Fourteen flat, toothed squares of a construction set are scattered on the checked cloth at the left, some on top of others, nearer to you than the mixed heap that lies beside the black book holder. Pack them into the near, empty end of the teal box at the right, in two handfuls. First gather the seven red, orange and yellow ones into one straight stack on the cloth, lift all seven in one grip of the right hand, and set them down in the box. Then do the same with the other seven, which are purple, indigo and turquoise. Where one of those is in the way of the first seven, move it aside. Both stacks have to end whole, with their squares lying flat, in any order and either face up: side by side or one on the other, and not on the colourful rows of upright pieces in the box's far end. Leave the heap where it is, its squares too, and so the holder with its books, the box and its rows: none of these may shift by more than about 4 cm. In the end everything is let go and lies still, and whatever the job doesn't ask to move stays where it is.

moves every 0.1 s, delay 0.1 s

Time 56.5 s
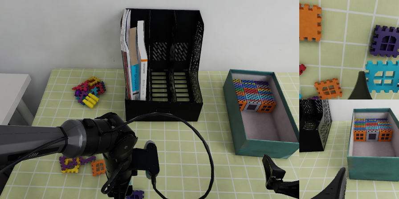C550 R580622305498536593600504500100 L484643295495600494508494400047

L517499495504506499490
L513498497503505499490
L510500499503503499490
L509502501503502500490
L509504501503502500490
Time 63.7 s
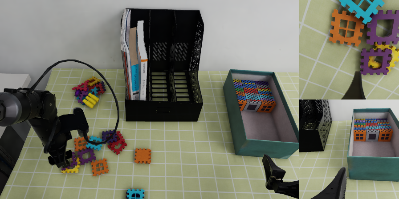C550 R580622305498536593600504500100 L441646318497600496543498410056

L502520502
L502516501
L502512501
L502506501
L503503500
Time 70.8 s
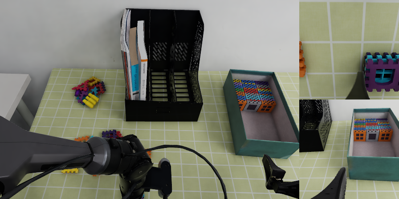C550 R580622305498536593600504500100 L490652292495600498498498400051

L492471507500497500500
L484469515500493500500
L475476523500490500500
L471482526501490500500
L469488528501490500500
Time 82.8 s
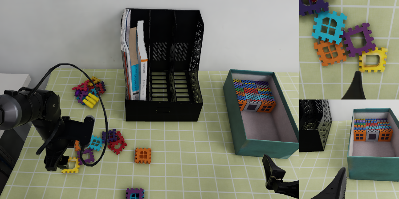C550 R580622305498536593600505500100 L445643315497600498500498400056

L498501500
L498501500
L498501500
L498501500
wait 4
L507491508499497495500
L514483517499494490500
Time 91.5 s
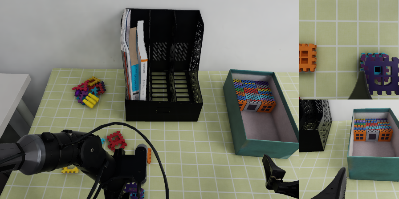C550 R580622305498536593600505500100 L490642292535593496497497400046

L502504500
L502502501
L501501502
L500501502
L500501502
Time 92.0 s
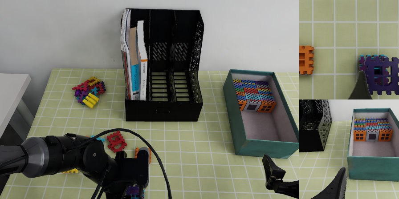C550 R580622305498536593600505500100 L490643291535594497497498400046

L500500502
L499500502
hold
hold
hold
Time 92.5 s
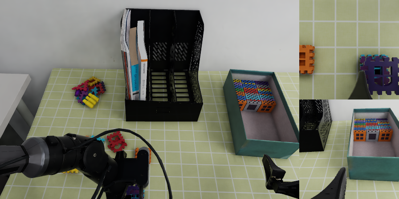C550 R580622305498536593600505500100 L490644291535594497497498400046

L499508501
L498516501499499499490
L499518500
L500515500
L501509501
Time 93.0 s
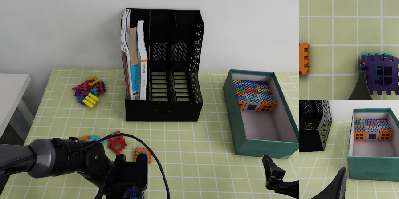C550 R580622305498536593600505500100 L490648291534594497497498400046

L501505501
L500502501500500499514
hold
hold
L500501500499499500491
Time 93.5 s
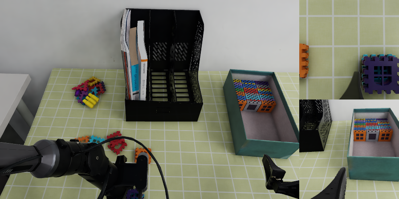C550 R580622305498536593600505500100 L490650291535594497497498400059

L500501500499499500491
L500500500500499500495
hold
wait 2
L500488500500500500506
L500478500500500500506
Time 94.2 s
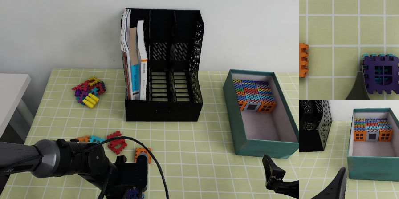C550 R580622305498536593600505500100 L490650292535594497497498400050

L493472509500502503500
L486472518500505508500
L478478527500507511500
L473484531500508512500
L471490533500508512500
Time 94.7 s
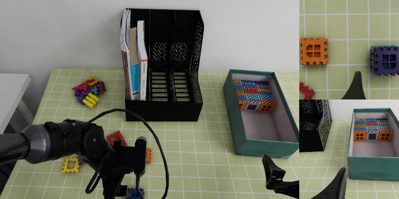C550 R580622305498536593600505500100 L487642297530595497496498400056

L471494533499509513500
L471496533499509513500
L470497534499509513500
L469498534499509513500
L469498534499509513500
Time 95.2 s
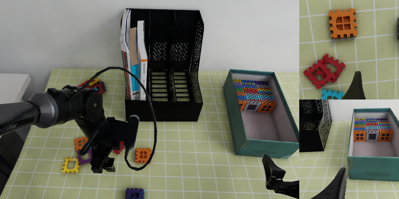C550 R580622305498536593600505500100 L476639313514599494487496401056

L469498534499509513500
L471499532500508512500
L478499522500506509500
L481500518499506508500
L483500516499505507500
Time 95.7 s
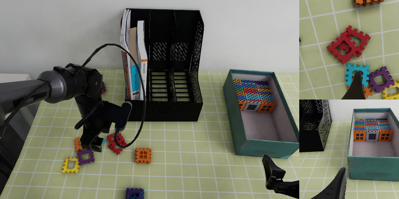C550 R580622305498536593600505500100 L467639326501600494480494402056

L484500516499505507500
L485500514499505506500
L487499511499504506500
L490499507499503504500
L492501505499503504500
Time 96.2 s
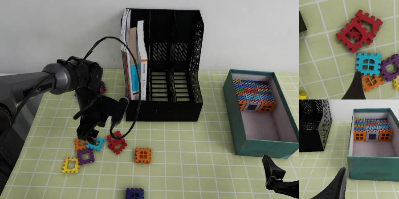C550 R580622305498536593600505500100 L463639332495600493476492403056

L493503504499503503500
L493505504499503503500
L493505505500502503500
L494504506501502503500
L495502506501502503500
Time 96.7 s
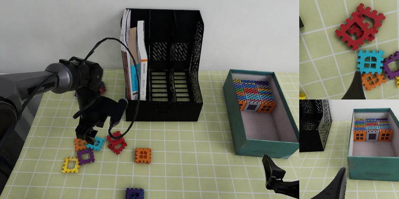C550 R580622305498536593600505500100 L461641333492599492475490404056

L496501505501502502500
L497499504
L497499504
L497499504
L497499504
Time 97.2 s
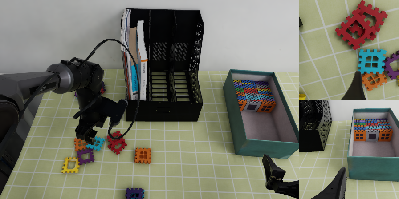C550 R580622305498536593600505500100 L460642333491599492475490404056

L498499503
L499499502
hold
hold
hold
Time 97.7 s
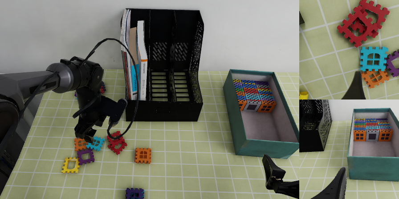C550 R580622305498536593600505500100 L460642334490599493474491404056

hold
L500515499500501502500
L499530497499501504500
L499528496499501504500
L499525495
L499521495
L500518495
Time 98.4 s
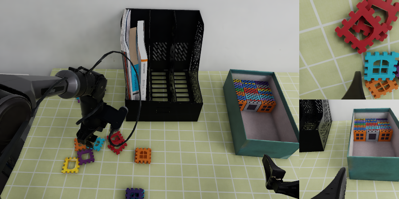C550 R580622305498536593600505500100 L459650334487599493473489404056

L500514495
L501509496
L501505495
L501503495
L500502495
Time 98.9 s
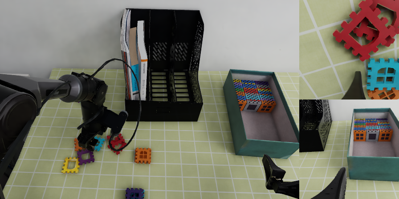C550 R580622305498536593600505500100 L458654334487599493473490404056

L501502495
L501502495
L501502497
L500501498
L500500499500500500479
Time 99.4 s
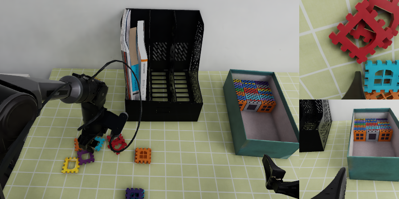C550 R580622305498536593600505500100 L459655333486599493473489404056

L500500499500500500479
L500500500500500500489
L500500500500500500489
L500500500500500500489
L500487500
L500475500
L506467492501498499490
L513463485501496498490
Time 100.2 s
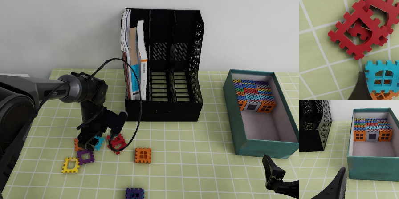C550 R580622305498536593600505500100 L459652333486599493473489404046

L521470476501494498490
L525478469500493498490
L527485464500493497490
L527489462500493497490
L528491462500492497490
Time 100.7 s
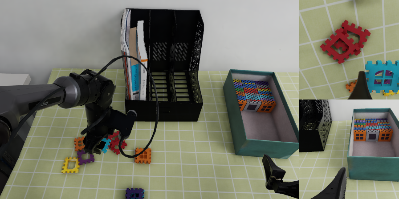C550 R580622305498536593600505500100 L467642323488599496478493403046

L529492463500492497490
L529493464500492496490
L529494464501492496490
L529496464501492496490
L529497465501492496490
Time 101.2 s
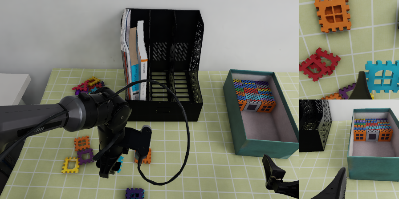C550 R580622305498536593600505500100 L477640310490599496485495401046

L521497477501493496490
L519497480501494496490
L518498481501495497490
L519498480501495497490
L515498485500496497490
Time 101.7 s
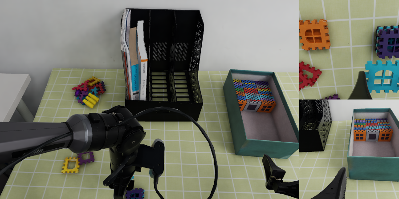C550 R580622305498536593600505500100 L485640299492600498492497400046

L512499488500496497490
L511500490500497497490
L510500490500497497490
L509500491500497497490
L508500493500497498490
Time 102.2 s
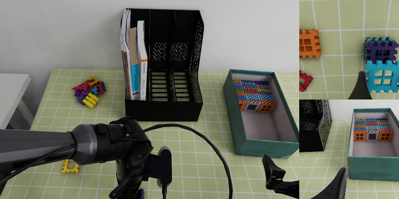C550 R580622305498536593600505500100 L489640294493600499495499400047

L506502495
L504505497
L503506498
L503505499
L503502499
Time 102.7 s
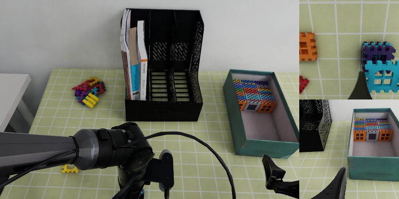C550 R580622305498536593600505500100 L490642292494600500497500400047

L502501499
L502500499
L502501499
L502500499
hold
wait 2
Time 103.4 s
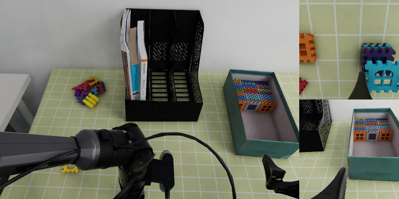C550 R580622305498536593600505500100 L491642292494600499498499400047

hold
hold
L501508500
L501517499
L500519499
L499518498
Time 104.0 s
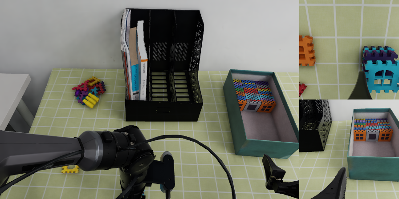C550 R580622305498536593600505500100 L491645292495600499498499400047

L499511499
L499507499
L499504499500501500514
L499502499
L499502499
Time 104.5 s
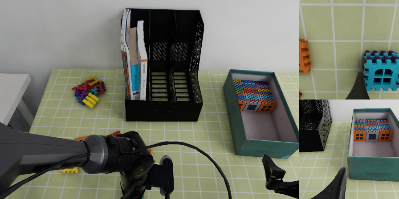C550 R580622305498536593600505500100 L491649292495600500498499400054

L498501499499501501491
L498501498499501501491
L498501499500501500495
hold
hold
